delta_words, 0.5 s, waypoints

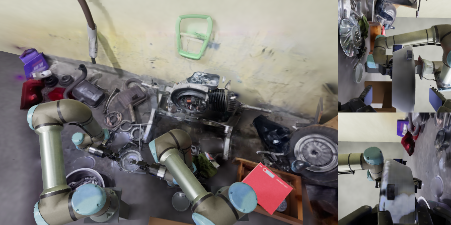R -224 1285 388, -94 0 33, 0 100 1, 35. L -323 1288 417, 94 0 -33, 0 -100 1, 88. Camera 1547, 0 85 52, 100 0 0

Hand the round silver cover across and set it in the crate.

R right 154 up 23 away 123 tipnear 14 cw 29 close 35 L right 0
